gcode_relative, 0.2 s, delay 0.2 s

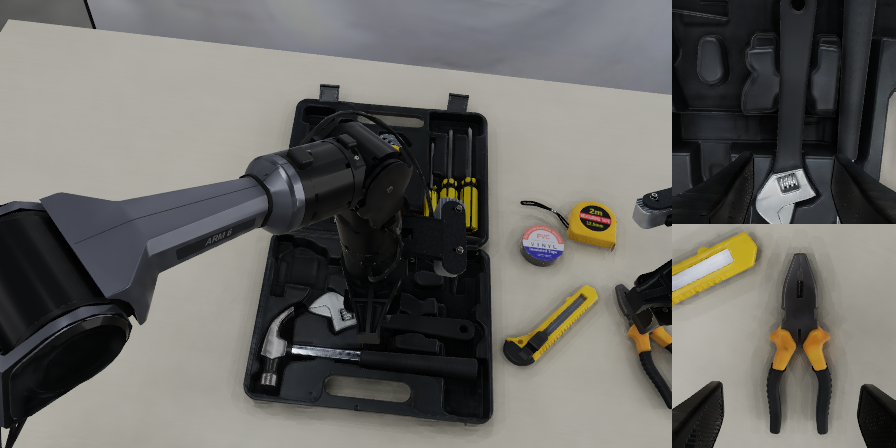R 334 -313 84, -3 1 -100, 42 -91 -2, 70. L 299 1 91, 0 -13 -99, -100 -6 1, 42. Camera -7 -2 715, 52 9 -85, 17 -99 0

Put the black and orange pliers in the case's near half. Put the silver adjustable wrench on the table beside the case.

T1 G91 G1 X0.2 Y-0.5 Z-22.1 A0.0 B0.0 C-0.1 S70.4
T2 G91 G1 X-0.8 Y0.9 Z-17.1 A1.1 B1.4 C0.0 S42.3
